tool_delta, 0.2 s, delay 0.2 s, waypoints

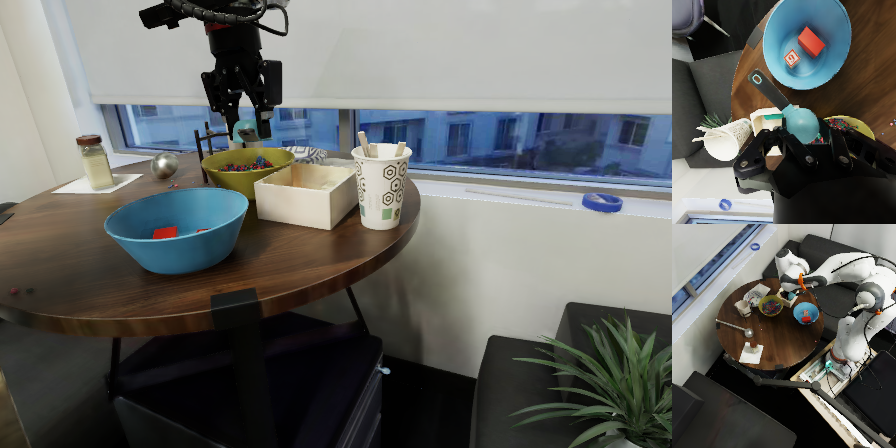R -134 113 582, 7 99 -14, -85 13 51, 58. Camera 253, -1 42 91, 100 3 0

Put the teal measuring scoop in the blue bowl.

R585508515499505512460
